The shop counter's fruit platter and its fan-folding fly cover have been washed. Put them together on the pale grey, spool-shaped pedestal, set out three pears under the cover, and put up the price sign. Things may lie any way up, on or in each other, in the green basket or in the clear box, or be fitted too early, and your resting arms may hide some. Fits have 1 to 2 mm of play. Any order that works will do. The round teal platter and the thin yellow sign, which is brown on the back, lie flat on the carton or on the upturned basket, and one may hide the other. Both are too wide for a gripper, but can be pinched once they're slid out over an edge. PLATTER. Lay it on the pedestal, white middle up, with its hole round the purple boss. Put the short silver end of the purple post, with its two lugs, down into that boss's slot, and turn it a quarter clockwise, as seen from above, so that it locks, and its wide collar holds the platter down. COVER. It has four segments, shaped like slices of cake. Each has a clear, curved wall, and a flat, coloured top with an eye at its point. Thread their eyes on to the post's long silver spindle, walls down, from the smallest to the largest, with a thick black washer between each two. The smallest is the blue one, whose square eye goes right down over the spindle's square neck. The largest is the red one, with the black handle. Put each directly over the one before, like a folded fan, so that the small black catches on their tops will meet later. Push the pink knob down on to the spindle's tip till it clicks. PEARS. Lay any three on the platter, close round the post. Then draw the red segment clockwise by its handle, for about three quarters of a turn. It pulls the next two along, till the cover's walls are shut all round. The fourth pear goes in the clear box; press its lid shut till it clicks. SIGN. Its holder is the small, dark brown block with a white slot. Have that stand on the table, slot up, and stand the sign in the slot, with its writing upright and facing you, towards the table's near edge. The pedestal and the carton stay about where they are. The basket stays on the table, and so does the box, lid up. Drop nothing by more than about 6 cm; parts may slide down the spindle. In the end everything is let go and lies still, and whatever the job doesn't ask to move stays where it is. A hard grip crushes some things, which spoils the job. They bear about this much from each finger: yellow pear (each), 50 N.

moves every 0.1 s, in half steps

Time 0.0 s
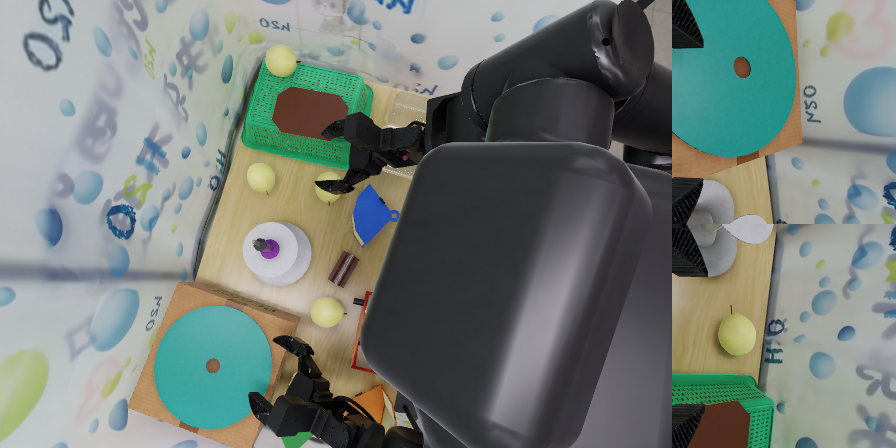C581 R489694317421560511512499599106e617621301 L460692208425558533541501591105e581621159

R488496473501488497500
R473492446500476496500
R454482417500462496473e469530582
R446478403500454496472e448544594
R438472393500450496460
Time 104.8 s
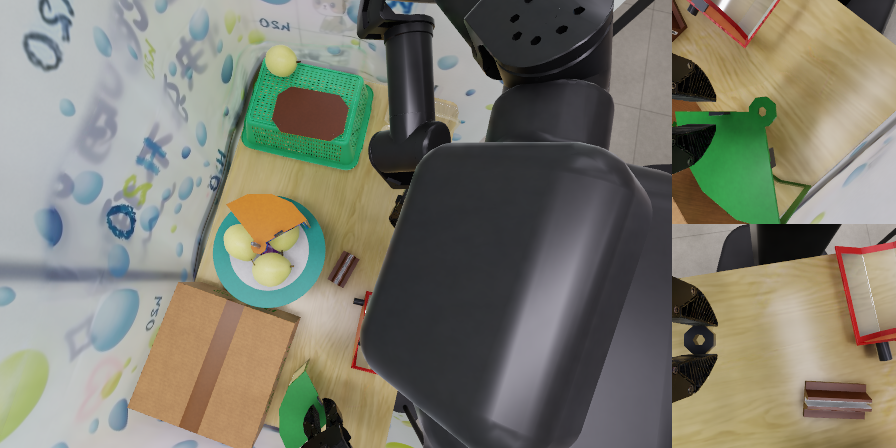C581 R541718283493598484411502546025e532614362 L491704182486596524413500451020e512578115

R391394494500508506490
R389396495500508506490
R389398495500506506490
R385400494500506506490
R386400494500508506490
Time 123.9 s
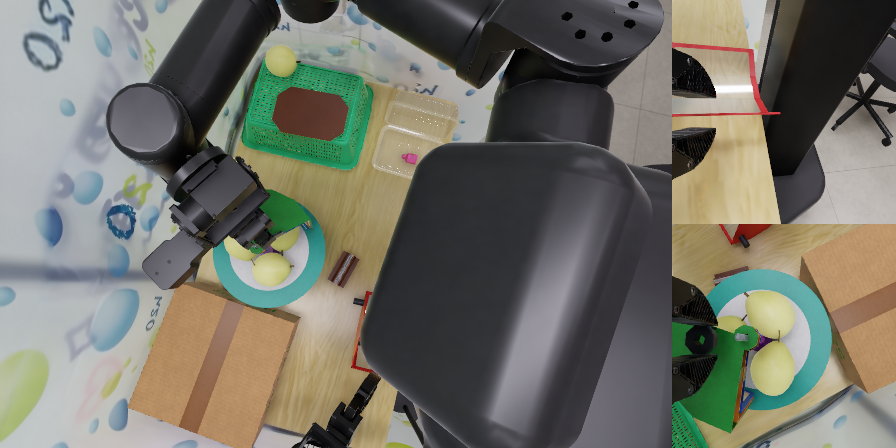C581 R466661271498600498429500571026e491591340 L523724190554570546480564426027e494607126

R501504497e496478500 L509508495
R493496505 L503500503
L503500503
L503500503
L503500503
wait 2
R487504488
R476510475
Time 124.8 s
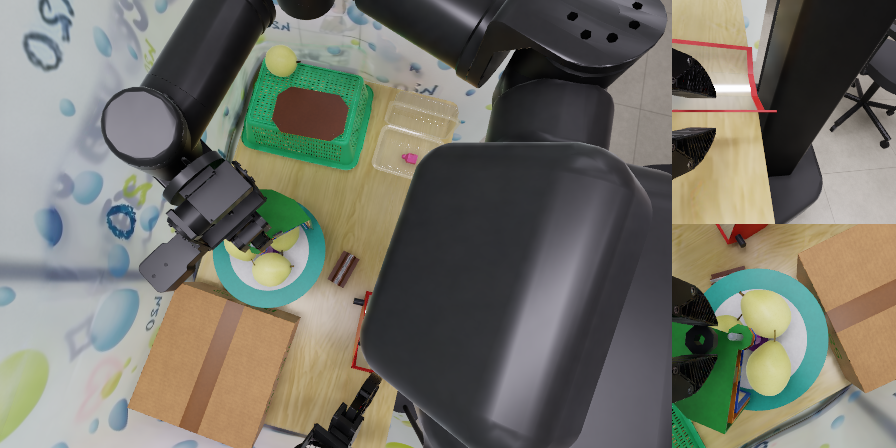C581 R464662270497600498430499571026e490588339 L524725190555570547482564426027e494607126

R479512474
R486512480e485478478
R493508488e491476488
R494498500
hold
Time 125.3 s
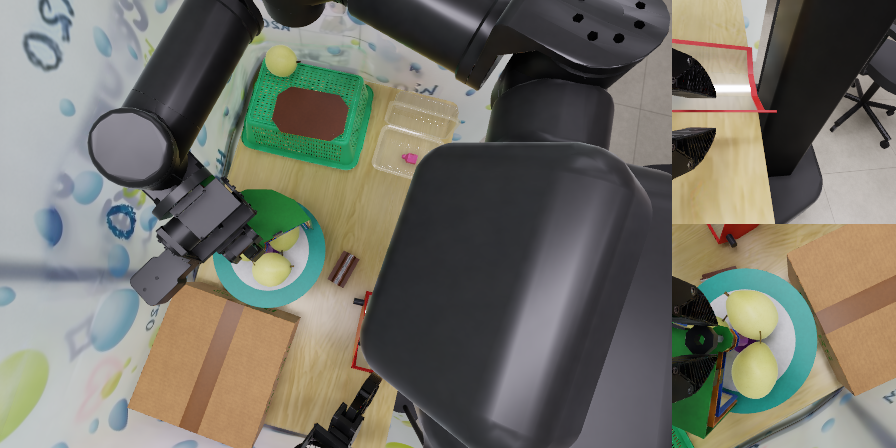C581 R461664266497600498430500571026e487586334 L524725190555569547482564426027e494607126

hold
R503500497
R503500497
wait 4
R502504499
R500508500
R500512500
R502512499
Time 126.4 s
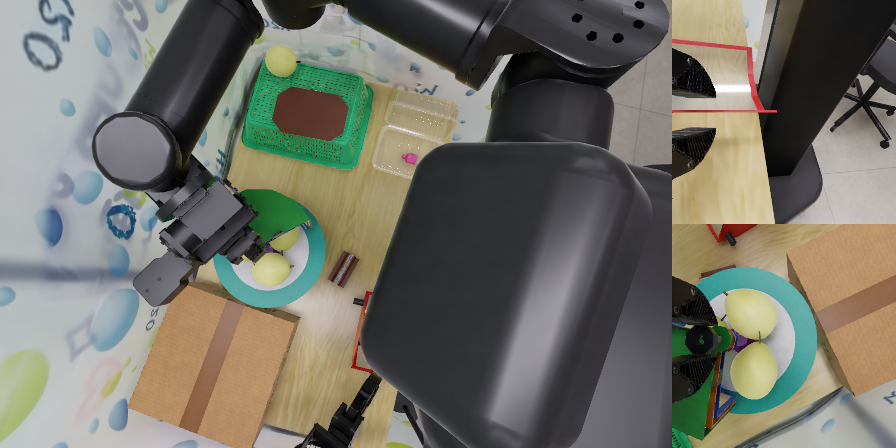C581 R461665266497600498430499571026e487587334 L524725190555569547482564426027e494607126

R502510499e500494500
R502510499e500492500
R501508502
R500510500
R500508500
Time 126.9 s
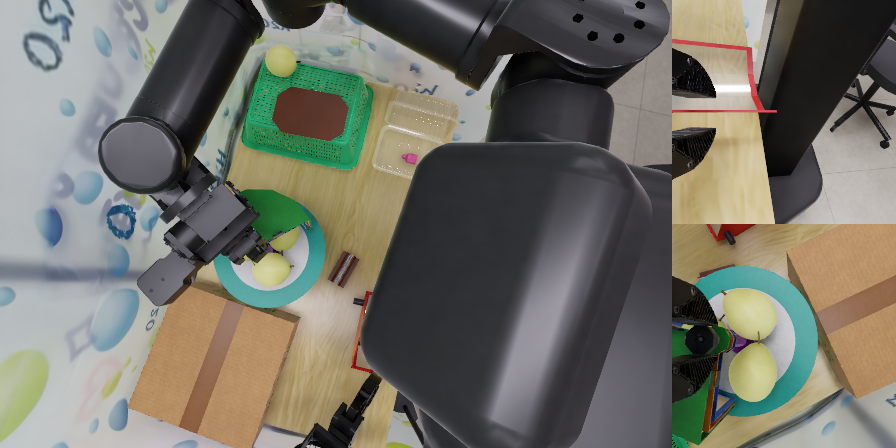C581 R461667266497600498429500571026e487587334 L524725190555569547482564426027e494607126

R502504499
hold
hold
R500514500
R500528500
R500534500
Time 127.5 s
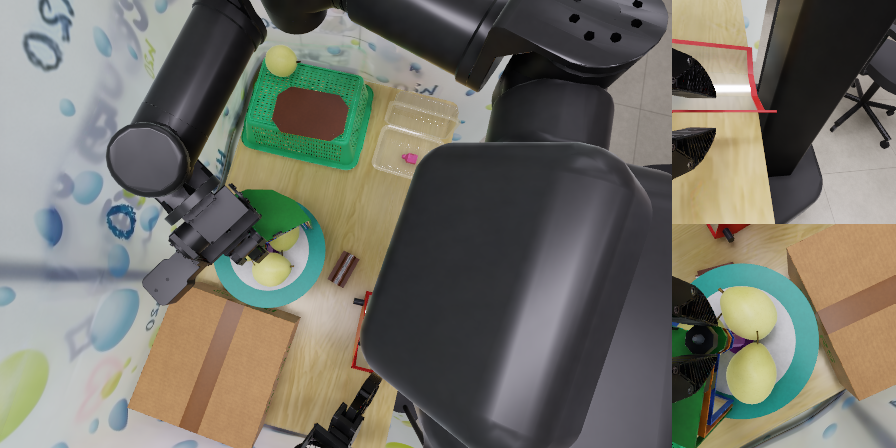C581 R461671266497600498429499571026e487589334 L524725190555569547482564426027e494607126

R500532500
R499518498499500498515
R499506498500500500515
R497500499500500500513
R500500500500500500506
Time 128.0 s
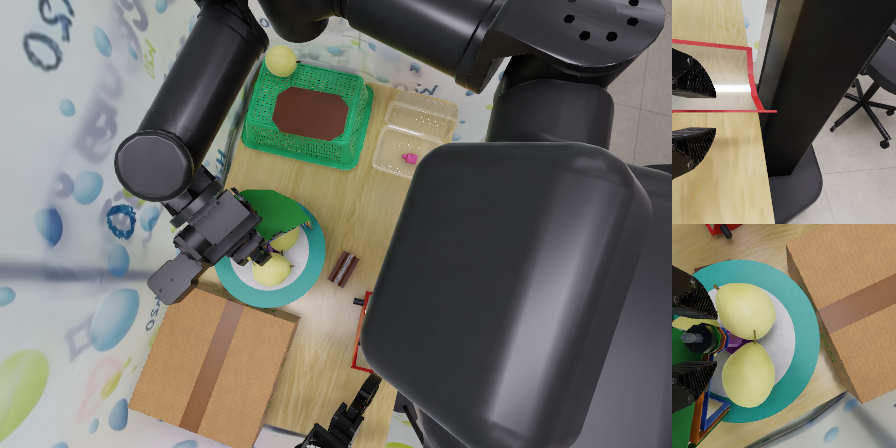C581 R461674266497600498429500571039e488592333 L524725190555569547482564426027e494607126

hold
hold
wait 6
L511512511
L520524520
L524526519
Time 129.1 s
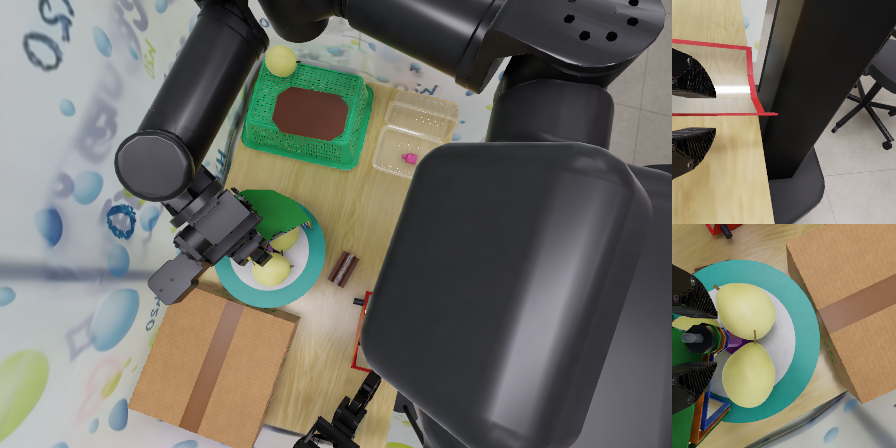C581 R461674266497600498429500571040e488592333 L525727192554569547481565426027e494610127

L521522511
L519522510
L519522510
L513512506499500498473
L506504498499500498473
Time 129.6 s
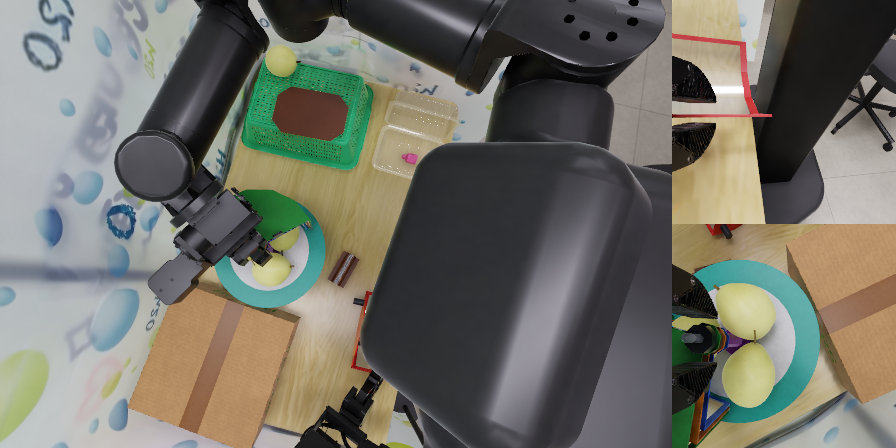C581 R461674266497600498429500571040e488592333 L530732195555569547482565426010e494614130

L500502496497500499483
hold
hold
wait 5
R500486500 L494484502
R500470500 L488470502
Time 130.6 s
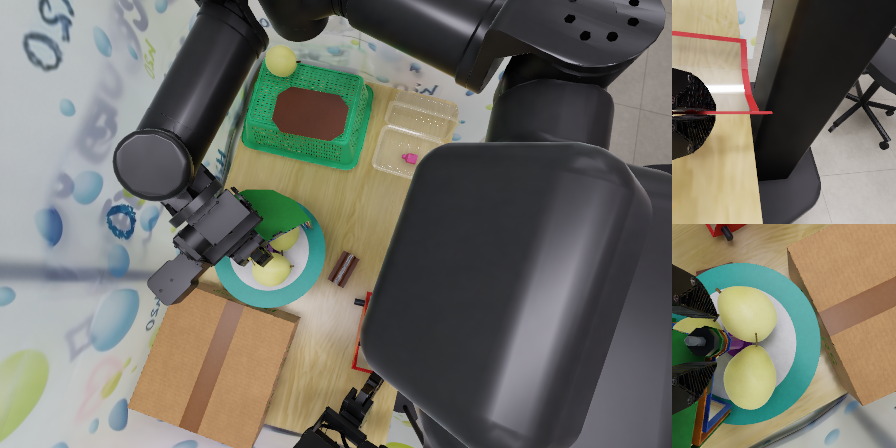C581 R462672266498600498429500571040e488590335 L530730195556569546482564425003e494613129

R497448503 L472444506
R495434504 L459424509503502503498
R492422531486512509500 L426418526513518518498
R491414557475522518500 L402420541521532533498
R514418544465506526500 L387420551526536540498
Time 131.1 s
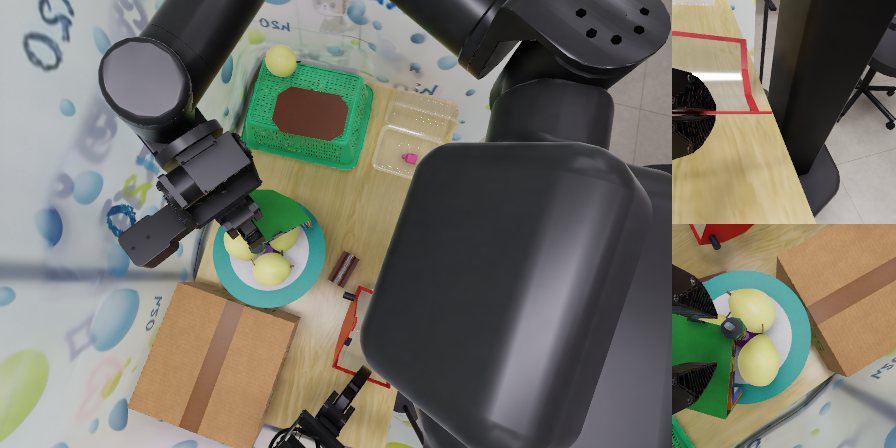C581 R461654272489598485435504576040e496584347 L515712199553573543461566436003e492602125

R540426511461482532500 L390422550527538537498
R562454477469462526500 L392422549525540538498
R565476452479450523500 L390420550526540540498
R569492433484444519500 L391420552527538539498
R566498430487444516500e495538487 L392422549525538538498e489490504
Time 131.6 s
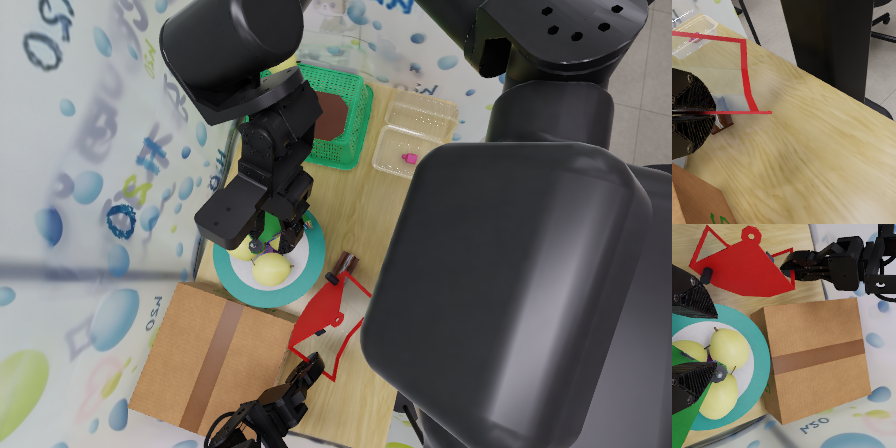C581 R476646263481588457410503544040e509594358 L488693210543580542422556472003e487596126

R552502440491454510500e489516487 L396420548525540538498e487494505
R538502460496466508500 L397420551527538537498
R520502480500482504500 L399420549525538538498
R508500493 L396420548526540540498
Re502466512 L399420549525540538498
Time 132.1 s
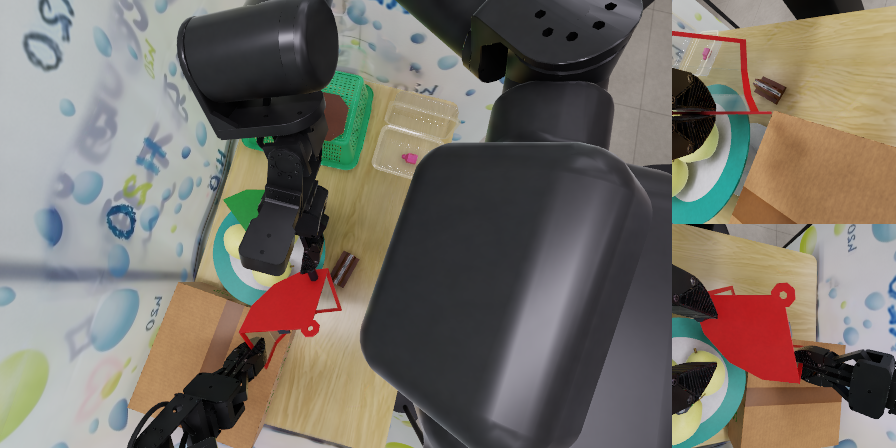C581 R482646256486586451403499525040e508598356 L464676220532583546406531510003e484593127

Re504458516 L398422547525538538498
R498502507 L415436536520530531498
L437452526515522522498
L469474514508512510498
Re502478506 L489488504
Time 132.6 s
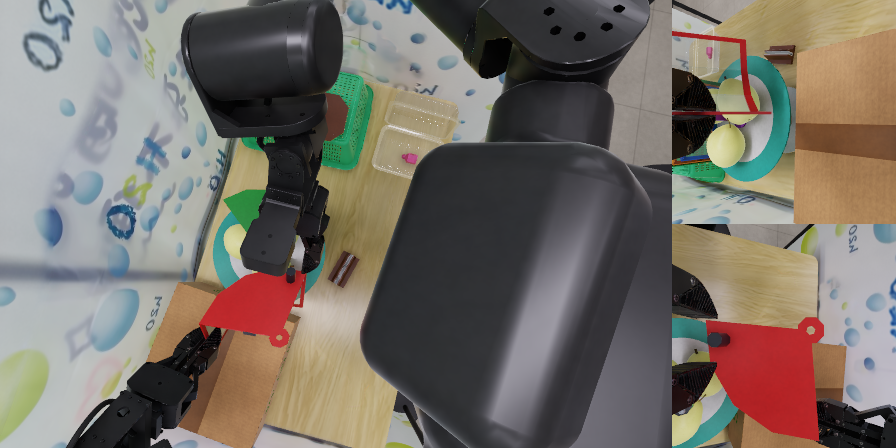C581 R482646256487586451403499525040e508593357 L447663228525582551407507535003e480593130

Re502478506 L498494501
L497494503
L499494503
L498496501
hold
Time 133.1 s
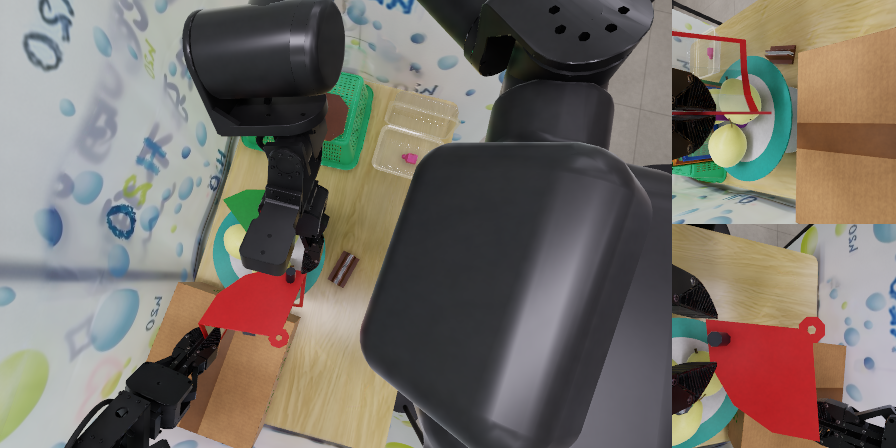C581 R482646256487586451403499525040e508591358 L447662228525582551407506536003e480593130

hold
R498518490
R497536480499502498500
R502540478
R502534482e490506491
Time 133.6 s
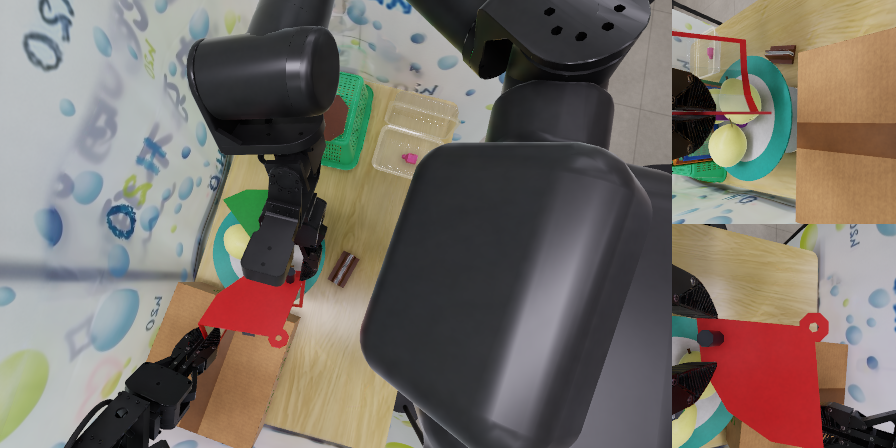C581 R481651253486586451403499526040e507594356 L446662228525582551407506536003e480593130

R500530483e490500491
R498530488
R499518492502500499460
R505506496501500497460
R501502497500500500471
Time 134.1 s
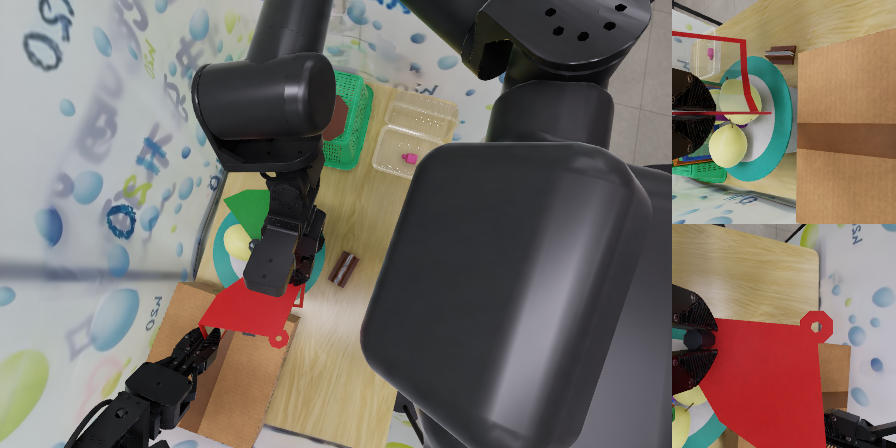C581 R481656250487586451403500526016e505595354 L446662228526582551407506536003e480593130

R500502500500500500485
R500500500500500500485
R500500500500500500485
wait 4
L500500500500500500514
L500500500500500500506
hold
hold
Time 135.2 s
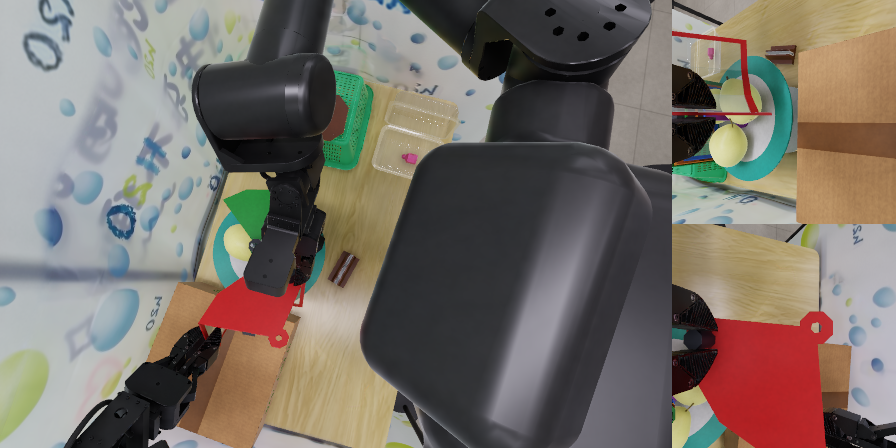C581 R481656251487586451403500526016e505595354 L446662228525582551407506536007e480593130

hold
hold
hold
L500500500500500500511
L500500500500500500511
L500500500500500500508
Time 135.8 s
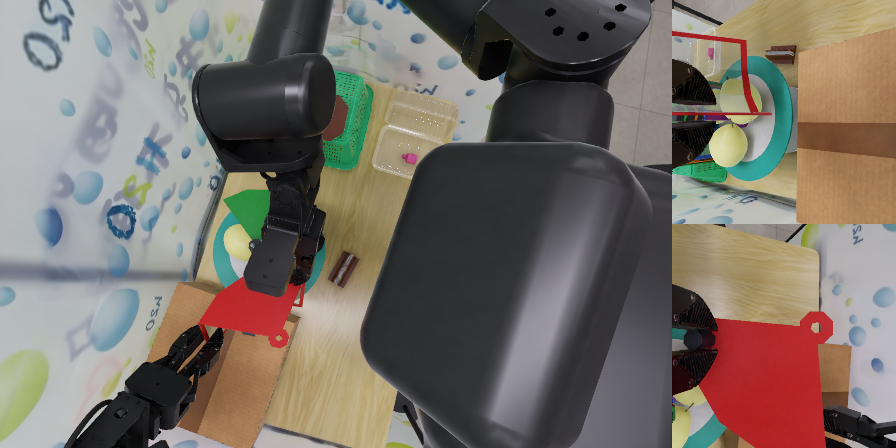C581 R481656251487586451403500526016e505595354 L446662228525582551407506536015e480593130

hold
hold
hold
hold
L500500500500500500511
L499498498500500500511
